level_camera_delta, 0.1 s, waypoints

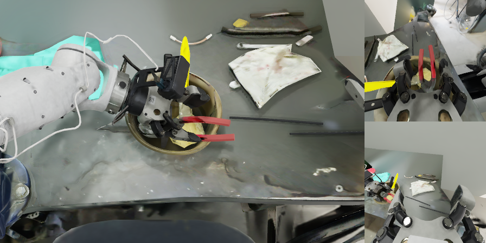R 363 595 326, -28 25 93, 96 -1 29, 120. L 98 778 304, 94 28 -18, -18 -2 -98, 66. Camera 875, 8 93 36, 100 -8 0

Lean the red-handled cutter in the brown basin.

R501501500 L496478502498500492501
